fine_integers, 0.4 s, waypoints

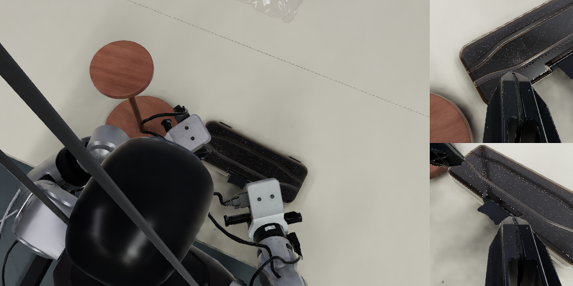R 214 -59 57, 66 54 -52, 62 -78 -1, 0. L 243 45 58, 61 -44 -66, -58 -81 0, 0. Camera -39 -109 940, 32 15 -93, 44 -90 0
21355,-5857,5709,-23477,-8192,-13126,0,24302,4484,5820,25277,-8157,11462,0

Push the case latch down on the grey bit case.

20242,-2844,5709,-23805,-8504,-12524,0,26003,3875,4655,25460,-7978,11260,0
